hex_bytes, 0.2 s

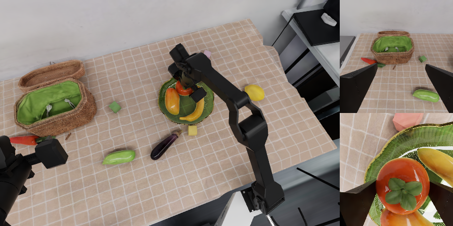R 68 715 420, -4 97 26, 62 22 -75, 75. L -344 454 98, -26 62 74, 95 1 32, 86. Camera 756, 0 93 38, 100 0 0

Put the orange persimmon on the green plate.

8017FD7EE806811808974800800800800800800000
